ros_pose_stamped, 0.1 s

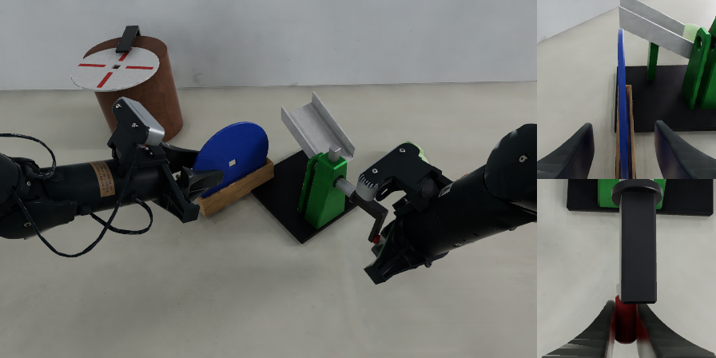R 272 -157 53, 31 27 -91, 65 -76 -1, 13. L 372 83 95, 58 -72 -39, -78 -63 0, 42. Camera 8 -15 451, 69 2 -72, 1 -100 -1
right_pose: {position: {x: 0.2721, y: -0.1570, z: 0.0526}, orientation: {x: -0.918, y: -0.337, z: -0.195, w: 0.075}}
right_gripper: {position: 0.0130}
left_pose: {position: {x: 0.3719, y: 0.0829, z: 0.0952}, orientation: {x: 0.752, y: -0.357, z: 0.500, w: 0.239}}
left_gripper: {position: 0.0417}

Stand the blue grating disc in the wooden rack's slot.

right_pose: {position: {x: 0.2723, y: -0.1570, z: 0.0526}, orientation: {x: -0.918, y: -0.336, z: -0.196, w: 0.074}}
right_gripper: {position: 0.0000}
left_pose: {position: {x: 0.3715, y: 0.0845, z: 0.0979}, orientation: {x: 0.750, y: -0.358, z: 0.501, w: 0.241}}
left_gripper: {position: 0.0422}
